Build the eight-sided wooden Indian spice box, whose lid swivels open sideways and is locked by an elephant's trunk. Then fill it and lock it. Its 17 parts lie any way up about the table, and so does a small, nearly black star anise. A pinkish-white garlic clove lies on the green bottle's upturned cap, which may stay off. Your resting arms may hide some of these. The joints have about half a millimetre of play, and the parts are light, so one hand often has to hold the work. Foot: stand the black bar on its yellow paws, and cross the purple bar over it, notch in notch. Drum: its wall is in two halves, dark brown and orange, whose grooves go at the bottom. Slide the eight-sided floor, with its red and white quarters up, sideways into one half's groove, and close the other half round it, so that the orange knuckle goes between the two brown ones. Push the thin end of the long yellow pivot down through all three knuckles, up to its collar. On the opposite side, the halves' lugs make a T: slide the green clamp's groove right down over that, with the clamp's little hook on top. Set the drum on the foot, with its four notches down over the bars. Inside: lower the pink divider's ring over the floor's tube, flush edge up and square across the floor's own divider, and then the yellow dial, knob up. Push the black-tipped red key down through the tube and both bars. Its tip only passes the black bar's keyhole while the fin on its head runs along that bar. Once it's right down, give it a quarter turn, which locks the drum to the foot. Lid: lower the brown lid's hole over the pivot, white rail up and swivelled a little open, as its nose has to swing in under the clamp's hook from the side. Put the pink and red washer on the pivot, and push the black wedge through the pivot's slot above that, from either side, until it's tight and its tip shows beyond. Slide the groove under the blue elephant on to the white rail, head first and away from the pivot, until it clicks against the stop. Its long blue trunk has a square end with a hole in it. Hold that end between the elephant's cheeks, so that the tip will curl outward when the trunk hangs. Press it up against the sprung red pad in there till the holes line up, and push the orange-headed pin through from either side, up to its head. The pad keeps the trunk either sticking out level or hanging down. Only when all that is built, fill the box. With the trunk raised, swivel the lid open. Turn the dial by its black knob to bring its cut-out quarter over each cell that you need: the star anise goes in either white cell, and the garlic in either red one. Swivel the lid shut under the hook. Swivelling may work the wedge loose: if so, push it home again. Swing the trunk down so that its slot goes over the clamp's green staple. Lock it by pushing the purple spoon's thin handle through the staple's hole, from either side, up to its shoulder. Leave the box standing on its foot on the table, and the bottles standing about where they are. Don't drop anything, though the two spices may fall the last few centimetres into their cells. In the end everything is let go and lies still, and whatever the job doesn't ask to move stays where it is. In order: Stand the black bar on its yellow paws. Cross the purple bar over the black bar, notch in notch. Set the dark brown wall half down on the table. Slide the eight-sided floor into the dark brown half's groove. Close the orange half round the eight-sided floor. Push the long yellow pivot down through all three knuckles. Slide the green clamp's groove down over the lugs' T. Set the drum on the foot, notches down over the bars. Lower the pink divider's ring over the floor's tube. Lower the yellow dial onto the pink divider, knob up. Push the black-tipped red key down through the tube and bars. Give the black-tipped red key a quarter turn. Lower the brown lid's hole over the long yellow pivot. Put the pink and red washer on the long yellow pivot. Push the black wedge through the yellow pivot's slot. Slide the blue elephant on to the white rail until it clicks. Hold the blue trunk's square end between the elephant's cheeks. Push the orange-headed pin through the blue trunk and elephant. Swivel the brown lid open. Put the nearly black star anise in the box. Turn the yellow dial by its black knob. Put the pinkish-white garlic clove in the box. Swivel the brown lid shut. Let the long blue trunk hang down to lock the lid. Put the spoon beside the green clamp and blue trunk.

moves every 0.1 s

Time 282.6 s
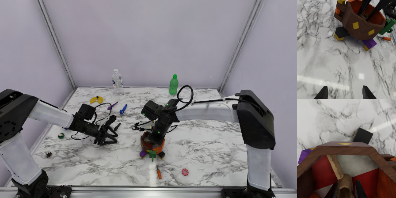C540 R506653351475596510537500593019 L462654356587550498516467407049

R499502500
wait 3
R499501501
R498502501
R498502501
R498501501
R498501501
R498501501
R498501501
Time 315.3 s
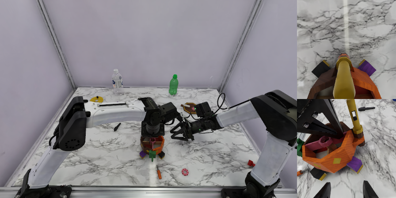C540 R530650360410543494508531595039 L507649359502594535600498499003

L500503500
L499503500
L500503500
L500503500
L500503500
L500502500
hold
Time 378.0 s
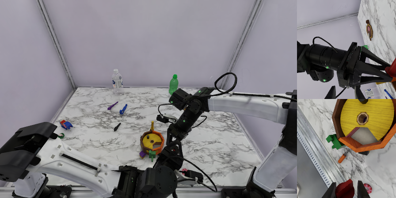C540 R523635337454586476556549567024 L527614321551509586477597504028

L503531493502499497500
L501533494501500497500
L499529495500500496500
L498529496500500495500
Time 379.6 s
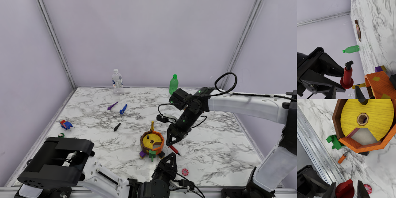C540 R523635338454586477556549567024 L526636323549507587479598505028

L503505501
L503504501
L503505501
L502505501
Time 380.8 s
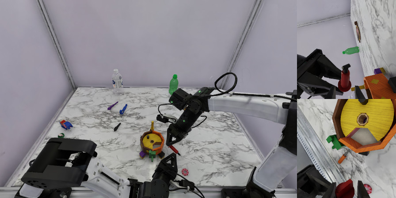C540 R523635338454586477556549567024 L527638324550506586478597506028

L510502511505494506500
L511495512504495503500
L509487511502496499500
L507487510502497498500
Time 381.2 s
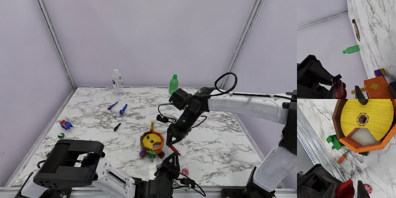C540 R523635338454586477556548567024 L529640327548506588472596508028

L507490509501497498500
L508492510
L508492512
R500499498 L507492511
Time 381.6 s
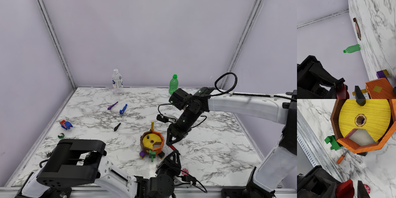C540 R523635338454586478557547567024 L530639329546505588473596509028

R500499498 L505493507
R500499497 L506494502
R500500497 L506494500
R500500497 L506494499
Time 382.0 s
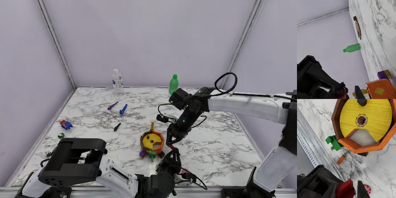C540 R523635338454586477556548567024 L531639331546505589473596508028

L505494499
L503496500
L501498500
hold
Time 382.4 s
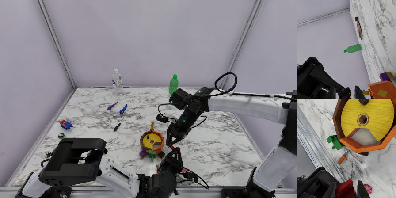C540 R523635338454586477556549567024 L532638331546505589474596508028

hold
L499499500500500500480
L500499500500500500480
L500499500500500500488
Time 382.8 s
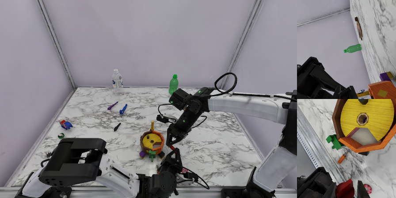C540 R523635337454586477556549567024 L532638331546505589474596509013

L499500500500500500495
L499500500500500500495
L499500500500500500495
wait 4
R500500500500500500522
R500500500500500500522
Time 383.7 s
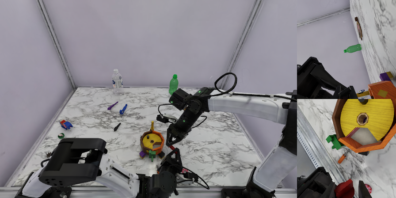C540 R523635337454586477556548567035 L532638331546505589474596509013

R500500500500500500518
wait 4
R500499501
R501498502
R503494503
R506489504
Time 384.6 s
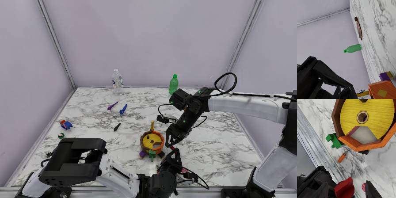C540 R523635337455586476557549566045 L532638331546505589473596509013

R509481507
R511472510
R517471518509503501500
R524476524515506500500
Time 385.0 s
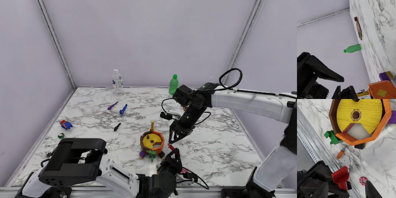C540 R527631340455586478559548565045 L532638331546505589473596509013

R533483528520509498500
R539492531522511495500
R542499533522513493500
R540501536523514492500
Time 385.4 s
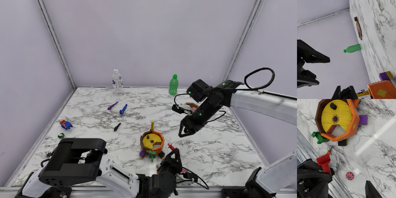C540 R539627345455590498567535565045 L532638331546505589473596509013

R538499536524514493500 L502484499
R537497535523514493500 L503469499
R529496530520512494500 L503464499
R526495529518512495500 L504451500
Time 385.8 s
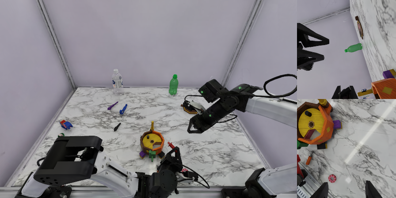C540 R549626351460590518576521562045 L531634331546505589472596509013

R525496527517511495500 L505446501499501497490
R528496526516512495500 L505443502498502497490
R522495523514510495500 L505454502498501497490
R527493524516512495500 L507462510493505494490
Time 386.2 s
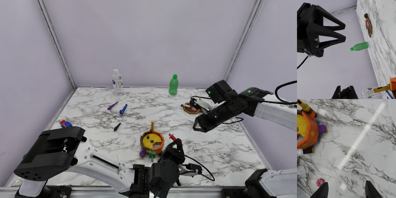C540 R556626354465589530581512557045 L531620331546505589474596508013

R533493526518515494500 L510471516487508492490
R530495523515513495500 L510482521482511490490
R519493520512510496500 L510484521478511487490
R508494518508506497500 L509490516475511486490
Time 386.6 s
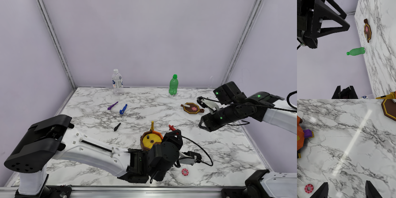C540 R563625357471586542586504551045 L532617339552514584481598495013

R504497515506504497500 L509496511474511486490
R503498514505504498500 L507500507472510487490
R502498513505504498500 L505500507472509487490
R502498511504503499500 L502499505471507487490
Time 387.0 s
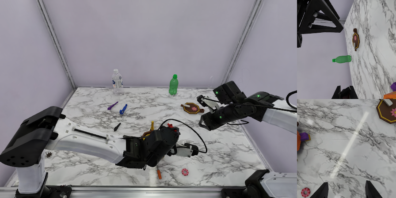C540 R563624359473585545587501549045 L531621344559530575488595472013

R501499508502502499500 L501498504471505487490
R501499504 L499498502470503487490
L499498501470502488490
L497497500470501488490
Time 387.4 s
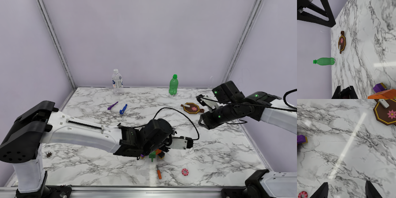C540 R563625360475585546588500548045 L528625346562544565495585447013

L496495499471500488490
L494494498471499489490
L494493496471498489490
L492494495470497490490
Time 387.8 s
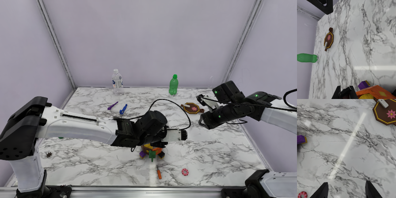C540 R564625360475585547588500548045 L524628348563556554502568427013

L492494494470496491490
L492492493472496492490
L494490493475496492490
L496487492478497493490
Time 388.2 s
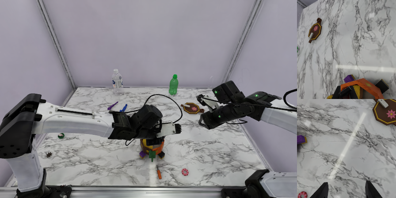C540 R564625360475585547588500548045 L520631347563565542510547412013

L500485494485498493490
L501484494487498494490
L500483495488498494490
L498484495486497494490
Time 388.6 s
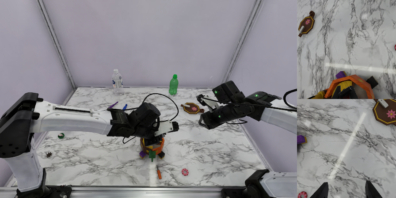C540 R564625360475585547588500548045 L518632346562570535513535407013

L498483497486497494490
L501482497490498494490
L504482497494499495490
L506481497497500495490
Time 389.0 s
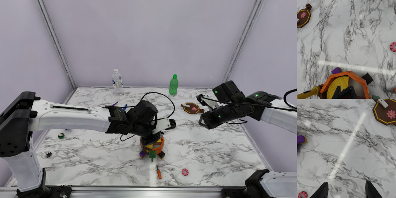C540 R564624360475585547588500548045 L516633346562572531517527405013

L507481497498501495490
L507480498499501495490
L507479499499501495490
L507481499500501495490
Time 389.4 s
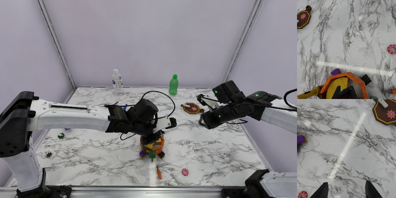C540 R564624360475585547588500548045 L517630346564571530517525405013

L504487500500501497490
L501496500
L500502500
L500504500
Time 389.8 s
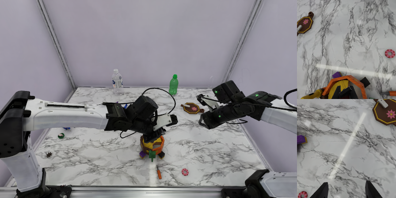C540 R564624360475585547588500548045 L518627345566569530517524405013

L500504501
L500503501
L500503501
L500503501
L500503501
L500503501
L500503501
L495504499493497500490
L489505497485495499490
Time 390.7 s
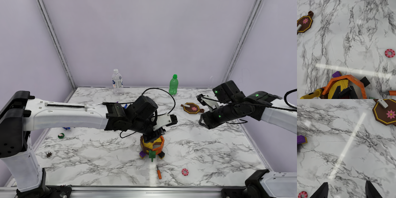C540 R564624360475585547588500548045 L517627346565570529518522404013

L484505494478493499490
L481504491474492499490
L481500487473491499490
L481496483472491498490
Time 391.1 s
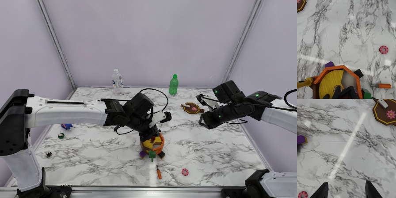C540 R564624360475585547588500548045 L512631346562576519527501404013

L481491482472491498490
L481489482472491497490
L481489482472490498490
L481489480471490499490
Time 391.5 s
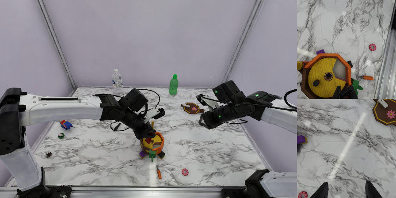C540 R564624360475585547588500548045 L507629344562578507538478410013

L480489479471490499490
L481488479471490499490
L480487479471490500490
L481487478471490500490
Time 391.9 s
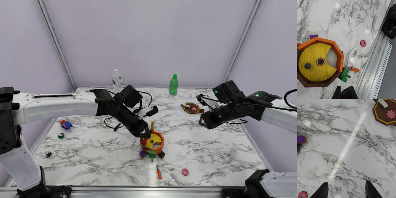C540 R564624360475585547588500548045 L501628341562578494547457423013

L481487477471490501490
L481485477471490501490
L481483477471490501490
L481482477471490501490
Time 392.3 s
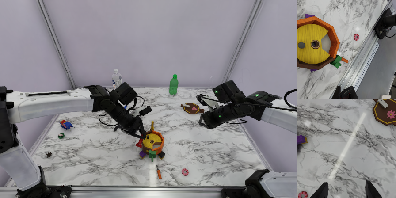C540 R564624360475585547588500548045 L496625338563576483556441442013

L482481477471490501490
L483481477470490502490
L483480477470490502490
L483479477470490502490
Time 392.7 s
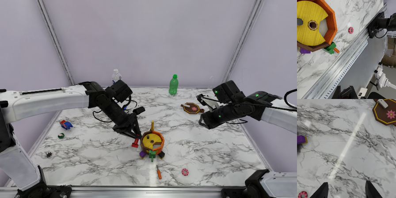C540 R564624360475585547588500548045 L492621335564572472563430466013

L482478476470490502490
L483476476470490502490
L483476476469490502490
L484477477469490503490
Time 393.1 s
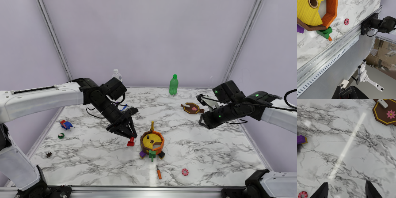C540 R564624360475585547588500548045 L488616331567565464567426491013

L484477478468491503490
L484476478468491503490
R485498500503495498475 L486476479469491503490
R470496501506490495475 L487475480470492502490
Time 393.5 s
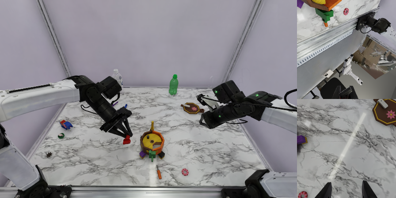C540 R562624360474585547587499549029 L484612329569558456569430516013

R466495501507488495483 L490478481475494501490
R461496502509488493500 L491480484476495502490
R463496503510489493500 L492481486477495502490
R463495504511489492500 L493482487477495502490
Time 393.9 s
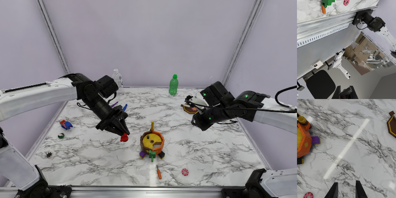C540 R550622358471583547578493562020 L482608327571551452569435533013

R459494501512488493500 L494485490477495502490
R460494499513489493500 L496488492476495502490
R458494496513488494500 L498489494476495502490
R457493494513488494500 L502496499475495503490
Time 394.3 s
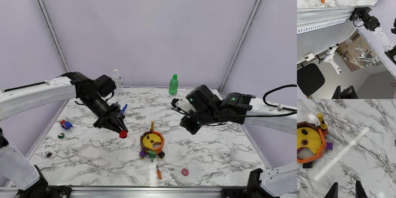C540 R537621354468581549567483572020 L481605327574544449567442546013

R458493492514489495500 L505502504475496504490
R458493490514489496500 L507507508475496505490
R469495494512493497500 L505505505479497504490
R470494493511494497500 L508512506482498503490
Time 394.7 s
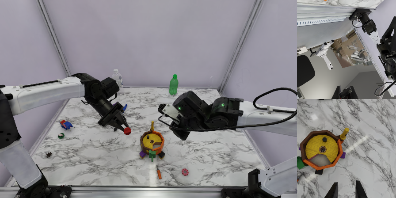C540 R525620349463577552557475578020 L483608331574540446567453558013

R468494490512493497500 L511518509483499503490
R462493484513491497500 L515527515483499503490
R469496486511493498500 L512523512486499503490
R472496486511494499500 L511525511488499502490
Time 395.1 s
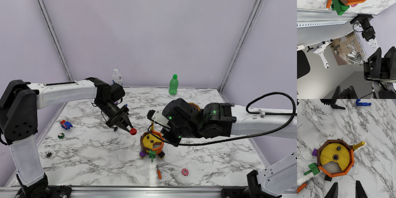C540 R515619342459574553547468582020 L487617336573538443568463563013

R473495485511494499500 L511523510490499501490
R470494482511493499500 L513526512490499501490
R471495482510494499500 L511526510490500501490
R477498490509496500500 L509522507491500501490
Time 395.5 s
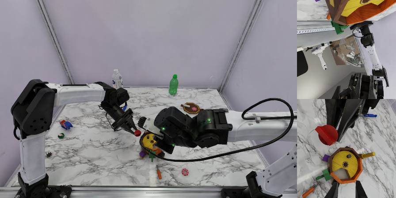C540 R507618335454571554540462584020 L490625341572537442569468565013

R483501497508499500500 L507516504492500500490
R486503501507499500500 L505513502493500499490
R487503501507500500500 L504512501492500499490
R488502500506499500500 L503510500492500500490
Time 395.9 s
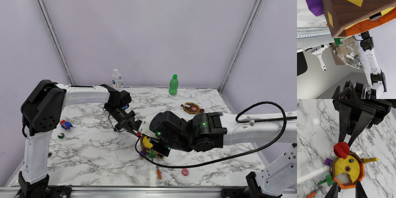C540 R503618334453569555538460583020 L492630343572537441569470565013

R489501500506500500500 L503508499493500499490
R490501500505500500500 L502507499493500499490
R490501500505500500500 L502507498493500499490
R490502500505500500500 L502508498493500499490
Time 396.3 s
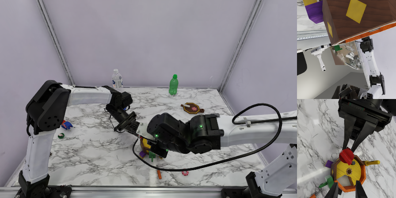C540 R501619334453569555537459583020 L493633344571537441570471566013

R492501500505500500500 L501506498493500499490
R493500501505500500500 L501502497494500499490
R495500502504501500500 L501500496494500499490
R496500502504501500500 L500499495494500499490
